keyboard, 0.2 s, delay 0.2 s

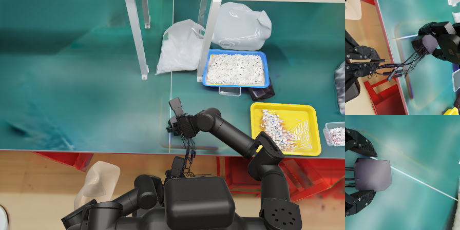R 49 1247 403, -15 94 31, 91 0 42, 79. L 50 1237 194, 21 81 55, 95 -2 -32, 8. Camera 1277, 1 94 34, 100 -1 0

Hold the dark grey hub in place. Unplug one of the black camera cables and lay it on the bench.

R> x19 L> a30 r29 w22 i5 q4 x8
